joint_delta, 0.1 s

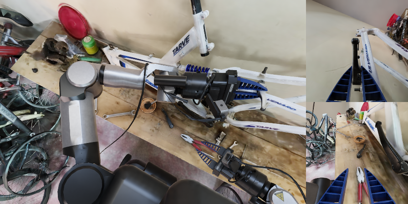R joints 0 -83 21 -132 48 -31 8, 259 -84 119, 19 90 -40, 98 -20 0, 36. L joints 93 159 102 -106 77 -23 144, 443 -106 393, 28 -94 20, -32 -29 -90, 18. Camera 148 96 809, 27 14 -95, 46 -89 0

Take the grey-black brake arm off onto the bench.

R500500500500500500500501 L485492494505495500467482
